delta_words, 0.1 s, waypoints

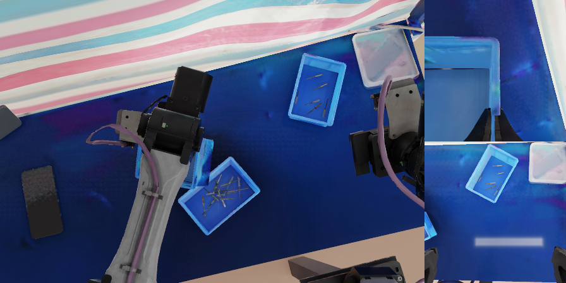R 273 810 150, -11 89 44, 97 0 25, 90. L -79 928 172, -17 97 20, 12 -18 98, 2. Camera 1122, 0 99 17, 100 0 0

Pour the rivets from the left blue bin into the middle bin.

R right 0 L left 42 down 21 away 18 tipnear 2 tipleft 4 close 2
